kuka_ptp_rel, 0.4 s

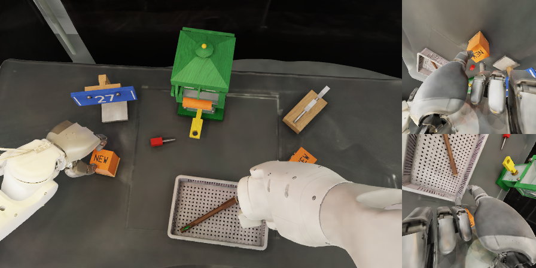R joints 136 2 -73 112 79 -39 -23, 369 -115 99, 8 46 -88, 25 85 47, 30, tips -49 -74 199, -46 -112 198, -25 -77 96, -5 -80 91, 13 -87 82. L joints 97 -67 -29 100 -101 9 -5, 447 268 100, 0 0 -100, 98 -19 0, 31, tips -46 75 196, -45 115 196, -25 77 98, -4 79 93, 14 85 83. Camera 237 13 950, 30 0 -95, 1 -100 0

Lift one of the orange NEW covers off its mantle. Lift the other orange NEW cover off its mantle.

R: PTP_REL {A1 0.61, A2 0.64, A3 -0.61, A4 0.49, A5 -1.55, A6 0.65, A7 0.51}
R: GRIP(31.4)
L: GRIP(33.1)
